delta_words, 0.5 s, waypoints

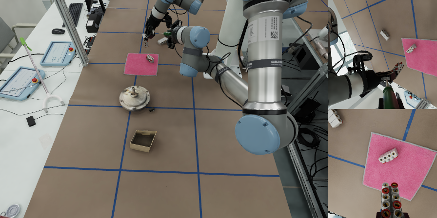R -117 757 1116, -45 89 10, 19 21 -96, 36. L 22 593 895, -37 48 79, -33 73 -60, 23. Camera 1002, 0 81 58, 100 0 0

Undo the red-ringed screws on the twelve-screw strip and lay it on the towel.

R left 8 down 42 away 13 tipaway 20 ccw 32 tipleft 9 close 36 L right 0 close 23
